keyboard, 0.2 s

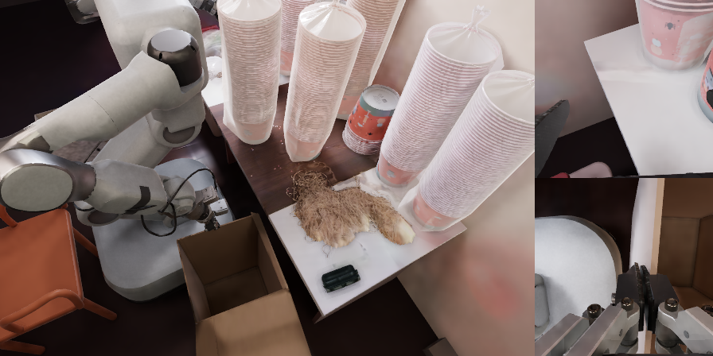R -145 980 453, 24 97 10, 40 0 -91, 5. L -105 767 1341, 80 59 7, 10 -1 -100, 100. Camera 919, 2 83 56, 100 -2 0

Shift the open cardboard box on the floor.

R> a3 f1 w5 q1 x5
